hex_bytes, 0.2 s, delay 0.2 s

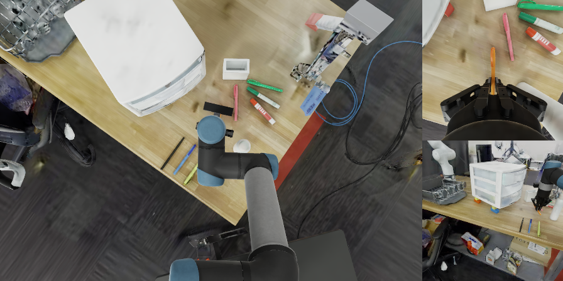R 16 1161 130, 5 99 10, 97 -3 -23, 10. Camera 1217, 0 100 8, 100 0 0

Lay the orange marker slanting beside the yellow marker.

55688D7CF7FE7F396FFFF
